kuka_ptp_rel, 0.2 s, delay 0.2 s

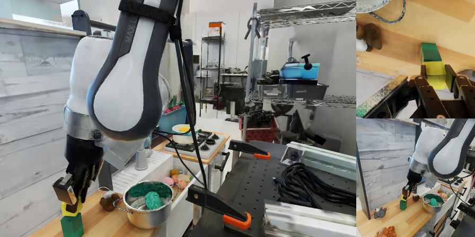R joints 14 48 3 -115 -11 180 2, 593 215 96, 25 11 -96, -41 91 0, 29. Camera 209 417 382, 51 -82 -25, -85 -53 0

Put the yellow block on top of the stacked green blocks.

PTP_REL {A1 -0.01, A2 -0.03, A3 0.02, A4 0.04, A5 0.00, A6 -0.05, A7 -0.01}
GRIP(0.6)
